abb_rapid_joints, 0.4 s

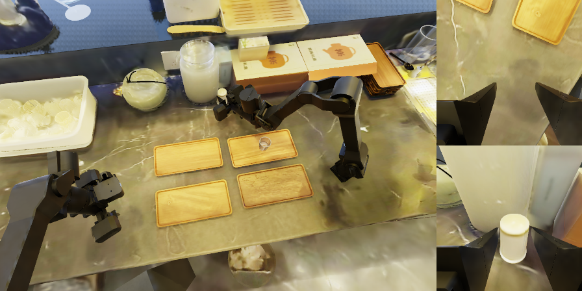R joints 31 125 53 52 22 7, 480 -189 48, 94 13 -31, 13 -99 0, 46. L joints -12 90 68 -66 8 76, 263 320 106, 0 -14 -99, -100 -3 0, 56. Camera 23 105 732, 37 -21 -91, -51 -86 0
T_ROB_R: MoveAbsJ [30.8,124.7,53.3,52.1,21.9,7.5], vmax, fine, tool0;
T_ROB_R: g_MoveTo 45.8;
T_ROB_L: MoveAbsJ [-12.2,89.6,67.6,-66.5,7.7,75.8], vmax, fine, tool0;
T_ROB_L: g_MoveTo 55.7;

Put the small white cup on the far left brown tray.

T_ROB_R: MoveAbsJ [30.5,125.0,53.8,51.8,21.7,7.4], vmax, fine, tool0;
T_ROB_R: g_MoveTo 30.7;
T_ROB_L: g_MoveTo 55.8;
